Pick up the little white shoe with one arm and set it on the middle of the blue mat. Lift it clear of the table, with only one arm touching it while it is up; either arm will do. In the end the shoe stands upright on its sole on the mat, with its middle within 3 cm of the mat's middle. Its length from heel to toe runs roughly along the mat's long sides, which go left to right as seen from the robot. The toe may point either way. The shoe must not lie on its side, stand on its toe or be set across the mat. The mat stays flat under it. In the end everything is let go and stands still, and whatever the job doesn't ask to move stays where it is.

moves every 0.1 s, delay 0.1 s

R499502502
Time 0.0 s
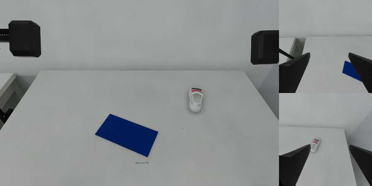C544 R579555342501564577600500499086 L432550341502563578600501496086

R497507509497501502500
R493514518493502503500
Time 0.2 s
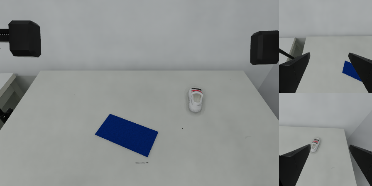C544 R579556343501564577600500499086 L432550341502563578600501496086

R489522525490503504500
R484530531487504505500
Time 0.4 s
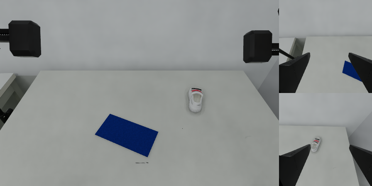C544 R577559347500568573600502498086 L432550341502563578600501496086

R481538535486505505500
R478544536485506504500
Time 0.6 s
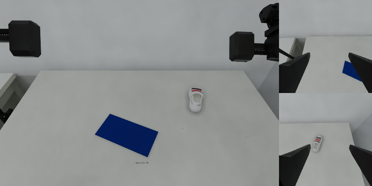C544 R574566353500575566600505494086 L432550341502563578600501496086

R476551534484507503500
R474556531484507502500
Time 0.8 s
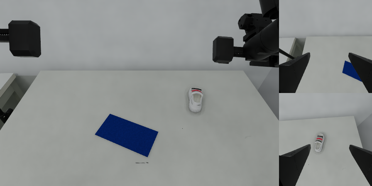C544 R569575360501582558599506489086 L432550341502563578600501496086

R473558526485507501500
R474557521486506500500
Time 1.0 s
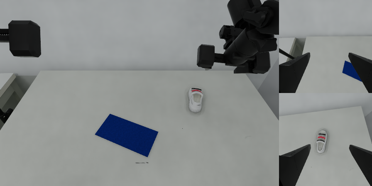C544 R564587366503588548599506484086 L432550341502563578600501496086

R478554516487506499500
R481546511490505498500
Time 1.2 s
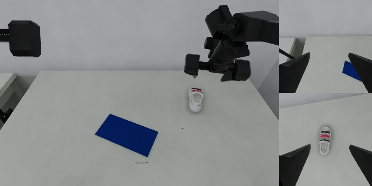C544 R559599370505592539598503479086 L432550341502563578600501496086

R486535506493504498500
R491521503496502499500
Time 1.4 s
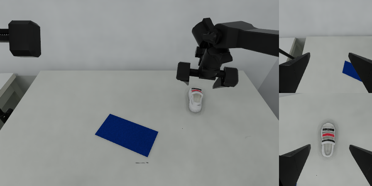C544 R556608372508594533597500476086 L432550341502563578600501496086

R496508502
hold
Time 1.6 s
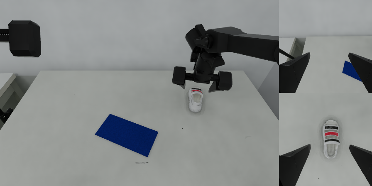C544 R554612372509595530597499475086 L432550341502563578600501496086

hold
hold
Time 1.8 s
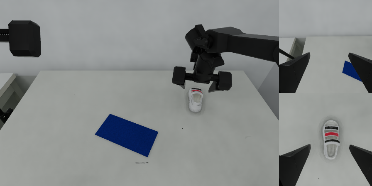C544 R554612372509595530597499475086 L432550341502563578600501496086

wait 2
R502505501
R503510503
R504513503
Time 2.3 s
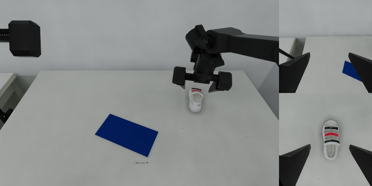C544 R555613372509595530597499474086 L432550341502563578600501496086

R502510502
R502509502
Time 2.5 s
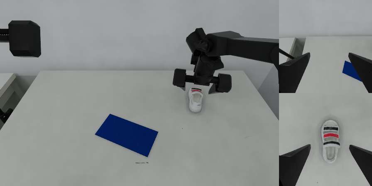C544 R555615373509595530597499474086 L432550341502563578600501496086

R502509502
R501509502
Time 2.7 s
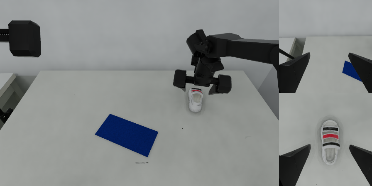C544 R556617373509595530597499474086 L432550341502563578600501496086

R502508502
R501505502
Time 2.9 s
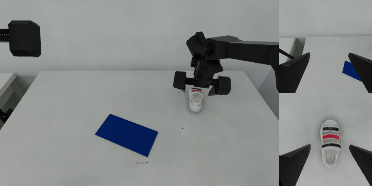C544 R556618374509595530597499474086 L432550341502563578600501496086

R500505502500501500495
R500506501500501500495
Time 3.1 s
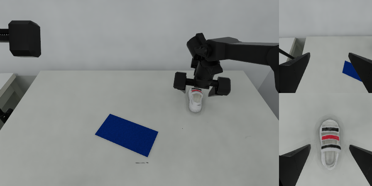C544 R557619374509595530597499474085 L432550341502563578600501496086

R501506502
R500506502
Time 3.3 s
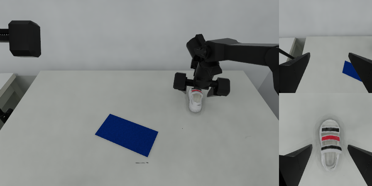C544 R557621374509595530597499474080 L432550341502563578600501496086

R500505502
R500504501
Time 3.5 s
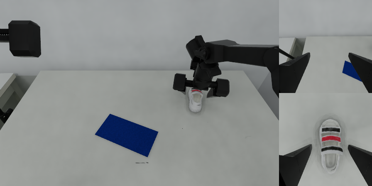C544 R557622375509595530596499474081 L432550341502563578600501496086

R501504501
R500503501
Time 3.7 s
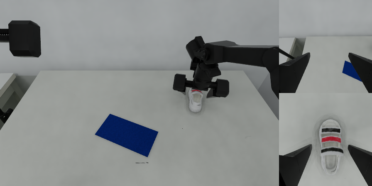C544 R557622375509595530596499474081 L432550341502563578600501496086

R500503501500500500495
R500503501500500500495
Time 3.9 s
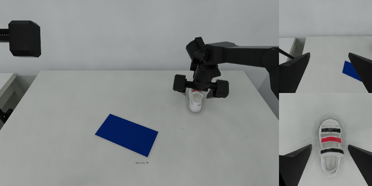C544 R557623375509595530596499473080 L432550341502563578600501496086

R500505501500500500492
R500505502500500500492
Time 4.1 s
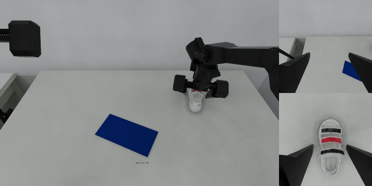C544 R557624375509595530596499473073 L432550341502563578600501496086

R501505502500500500492
R500504502
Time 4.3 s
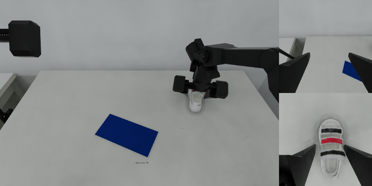C544 R557625376509595530596499473063 L432550341502563578600501496086

R500502501500500500492
R500502500500499500495
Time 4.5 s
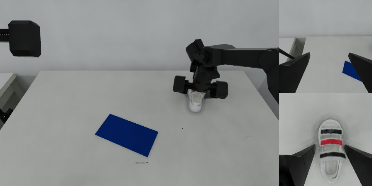C544 R557625376509595530596499473062 L432550341502563578600501496086

R500500501500499500492
R500501500500500500492
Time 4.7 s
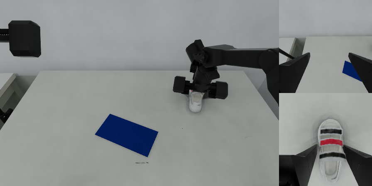C544 R557626376509595530596499474055 L432550341502563578600501496086

R499500501500500500492
R499501500500500500492
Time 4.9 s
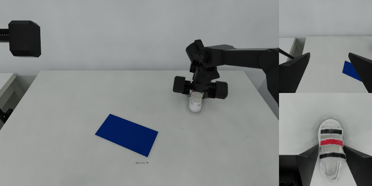C544 R557626376509595530597499474049 L432550341502563578600501496086

R500500500500500500495
R500500500500500500495
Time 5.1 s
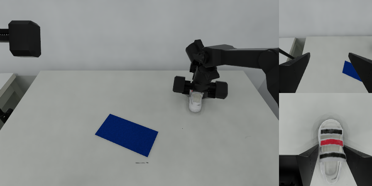C544 R557626376509595530597499474048 L432550341502563578600501496086

R500500500500500500492
R500501500500500500495
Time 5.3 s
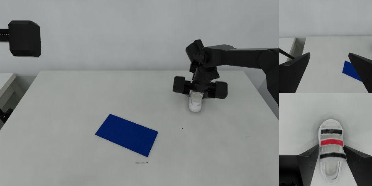C544 R557626376509595530597499474048 L432550341502563578600501496086

R500495500500500500495
R500488500500500500495
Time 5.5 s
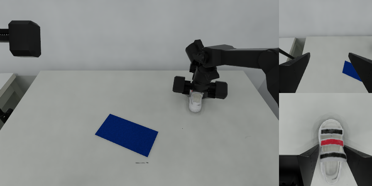C544 R557626376509595530597499474047 L432550341502563578600501496086

R500490500500500500506
R500488501500496500500
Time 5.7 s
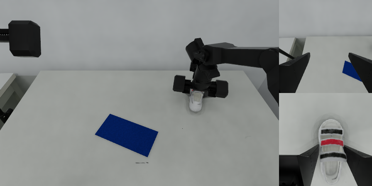C544 R557624376509595530597499474047 L432550341502563578600501496086

R500486500500492500500
R500489500500493500500
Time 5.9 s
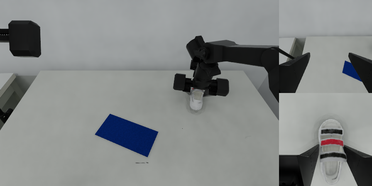C544 R557622376509595530597498477047 L432550341502563578600501496086

R499489500501491501500
R498487500501487501500
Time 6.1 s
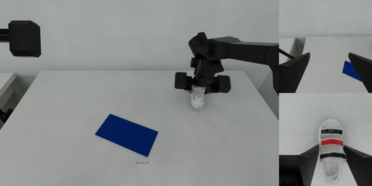C544 R557620376507595530598499482047 L432550341502563578600501496086

R498489500500489500500
R497489500500489500500
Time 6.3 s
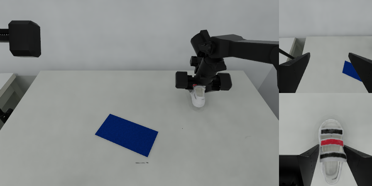C544 R557617376503595531600500491047 L432550341502563578600501496086

R496487498500487500500
R497490499501490500500
